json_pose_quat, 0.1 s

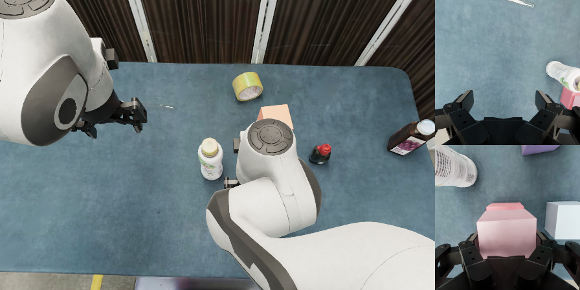R 385 -105 135, -2 -1 -100, 6 -100 1, 67. L 468 193 306, -1 0 -100, 16 -99 0, 85. Camera 206 -26 869, 38 1 -92, 2 -100 0
{"right": {"position": [0.385, -0.105, 0.135], "rotation": [0.006, 1.000, 0.028, -0.009], "gripper": 0.067}, "left": {"position": [0.468, 0.193, 0.306], "rotation": [0.002, -0.997, -0.081, 0.003], "gripper": 0.085}}

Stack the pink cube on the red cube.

{"right": {"position": [0.390, -0.100, 0.132], "rotation": [-0.002, 1.000, 0.024, -0.002], "gripper": 0.027}}
